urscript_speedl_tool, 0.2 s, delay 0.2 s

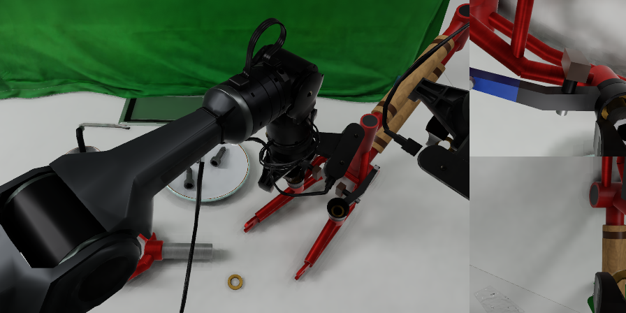R 275 296 291, 18 88 44, -76 -16 63, 23. L 107 424 355, 20 95 24, -51 31 -80, 21. Camera 536, 3 75 67, 100 -3 0

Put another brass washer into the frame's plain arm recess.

speedl(in_tool([0.000, 0.000, 0.000, 0.00, 0.00, 0.00]), a=5) # right
rq_move(208) # right
speedl(in_tool([-0.009, -0.014, -0.048, 0.05, 0.02, 0.26]), a=5) # left
rq_move(210) # left
